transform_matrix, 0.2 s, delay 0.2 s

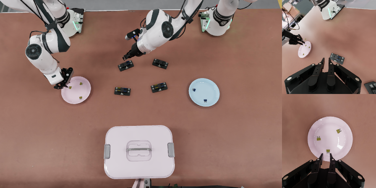R 439 -459 48, -1 0 -100, 97 -26 0, 28. L 315 -86 147, -11 -60 -79, -69 62 -37, 18. Camera 869 28 1034, -35 -3 -94, -1 100 -2
right matrix: 0.257 0.966 -0.005 0.439 0.966 -0.257 -0.004 -0.459 -0.005 -0.004 -1.000 0.048; gripper: 0.028
left matrix: -0.712 -0.694 -0.111 0.315 -0.509 0.618 -0.599 -0.086 0.484 -0.370 -0.793 0.147; gripper: 0.018

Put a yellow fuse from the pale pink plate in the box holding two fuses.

right matrix: 0.252 0.968 0.005 0.447 0.968 -0.252 -0.004 -0.456 -0.003 0.006 -1.000 0.043
left matrix: -0.707 -0.698 -0.112 0.316 -0.508 0.612 -0.606 -0.089 0.492 -0.371 -0.788 0.145
